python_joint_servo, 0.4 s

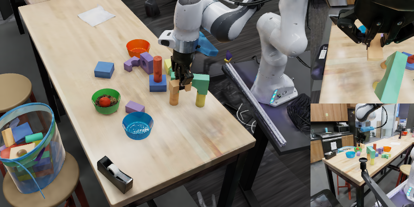R joints 4 -10 10 -127 0 121 9, 492 125 183, 3 -2 -100, 9 -100 2, 32. Camera 865 1011 986, -22 -69 -69, -96 30 0
arm.servo_j([0.076, -0.181, 0.176, -2.219, -0.004, 2.104, 0.154])
arm.gripper.move(0.032)

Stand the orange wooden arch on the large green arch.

arm.servo_j([0.029, -0.370, 0.143, -2.320, 0.044, 2.016, 0.340])
arm.gripper.move(0.000)
